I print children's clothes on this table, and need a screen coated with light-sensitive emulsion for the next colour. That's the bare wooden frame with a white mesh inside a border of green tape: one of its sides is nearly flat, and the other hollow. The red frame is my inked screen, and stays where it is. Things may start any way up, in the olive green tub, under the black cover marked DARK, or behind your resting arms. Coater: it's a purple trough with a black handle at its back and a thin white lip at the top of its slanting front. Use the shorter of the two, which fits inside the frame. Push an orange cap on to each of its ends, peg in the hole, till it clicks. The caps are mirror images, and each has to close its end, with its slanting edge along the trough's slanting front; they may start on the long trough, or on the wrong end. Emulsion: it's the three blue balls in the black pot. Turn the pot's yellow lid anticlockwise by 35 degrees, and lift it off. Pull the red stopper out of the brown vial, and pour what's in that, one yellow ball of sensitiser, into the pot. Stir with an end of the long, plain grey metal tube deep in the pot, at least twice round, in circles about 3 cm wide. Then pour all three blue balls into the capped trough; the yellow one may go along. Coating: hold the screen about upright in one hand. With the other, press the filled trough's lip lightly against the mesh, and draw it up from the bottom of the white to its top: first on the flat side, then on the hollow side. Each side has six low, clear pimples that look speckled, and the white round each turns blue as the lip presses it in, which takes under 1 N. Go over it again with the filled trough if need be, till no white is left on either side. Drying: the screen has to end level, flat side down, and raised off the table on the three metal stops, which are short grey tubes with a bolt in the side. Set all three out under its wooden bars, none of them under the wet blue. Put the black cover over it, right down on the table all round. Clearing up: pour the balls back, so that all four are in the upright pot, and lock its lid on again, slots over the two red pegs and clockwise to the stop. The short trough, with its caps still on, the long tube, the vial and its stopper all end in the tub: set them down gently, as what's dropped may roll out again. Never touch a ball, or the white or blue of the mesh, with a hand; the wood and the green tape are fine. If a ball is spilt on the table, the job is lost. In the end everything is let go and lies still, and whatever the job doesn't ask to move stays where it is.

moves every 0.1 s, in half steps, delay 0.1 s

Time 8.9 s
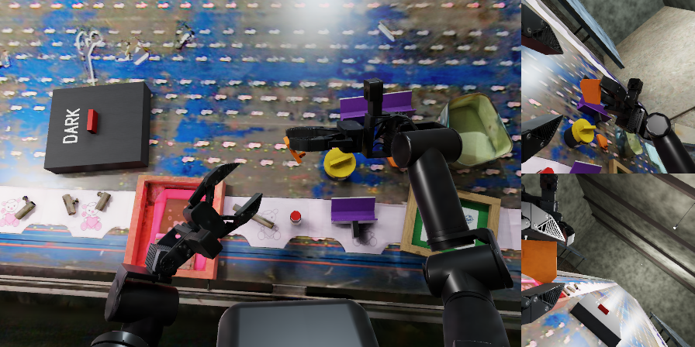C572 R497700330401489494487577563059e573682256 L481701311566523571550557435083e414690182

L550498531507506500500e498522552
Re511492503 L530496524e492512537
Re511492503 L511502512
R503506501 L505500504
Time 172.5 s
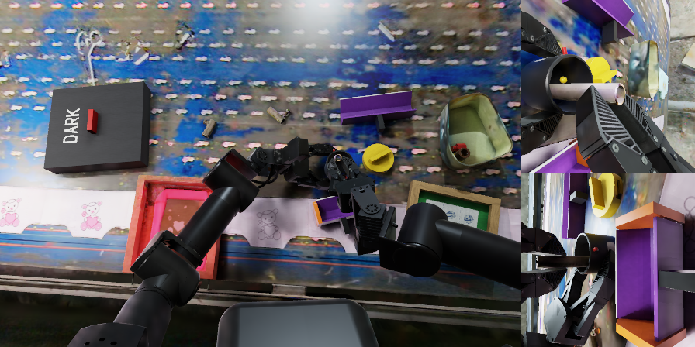C572 R530731326484564575402500479018e611661241 L536753329589546506506500400072e439691256

R532502503
R528504509
R523506519
R516502528e497504502
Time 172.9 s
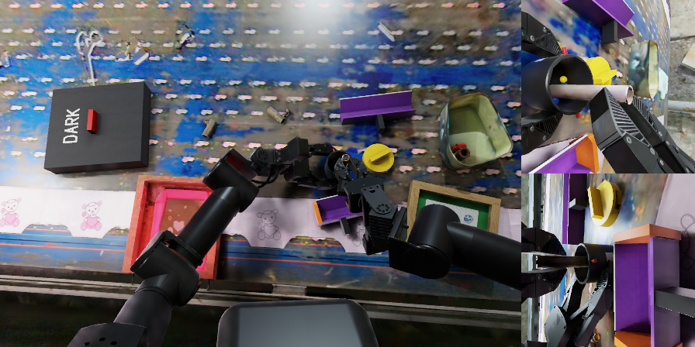C572 R534731326484564575402500479018e614659239 L536753329589546506506500400072e439691256

R503500529e491512508
R490500522
R484502505
R482498492
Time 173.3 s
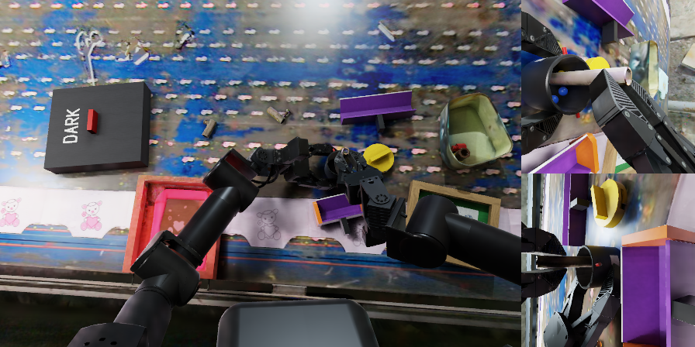C572 R533732330485564575402500479018e612660240 L536753329589546506506500400072e439691256

R489488488
R494478485
R502454492
R505430501
